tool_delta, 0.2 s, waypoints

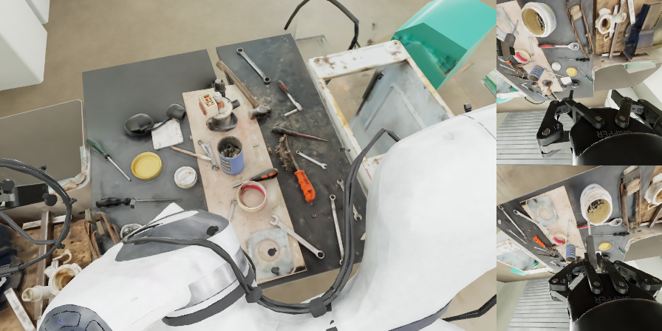R -139 564 159, -1 86 51, -100 -2 1, 24. L -375 462 187, -5 88 47, -99 0 -12, 88. Camera 843, 0 89 46, 100 0 0

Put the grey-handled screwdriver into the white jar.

R502517490484482472477
